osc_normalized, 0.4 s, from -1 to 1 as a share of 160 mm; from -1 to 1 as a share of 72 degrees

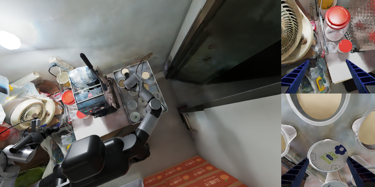R 405 -337 76, 0 0 -100, -56 -83 0, 93. L 337 320 308, 52 -14 -84, -28 -96 -1, 103. Camera 142 -306 1217, 19 -8 -98, -36 -93 0

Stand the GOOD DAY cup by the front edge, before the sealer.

[-0.003, 0.001, 0.038, 0.000, 0.000, -0.003, -0.68, 0.000, 0.000, 0.000, 0.000, 0.000, 0.000, -1.00]
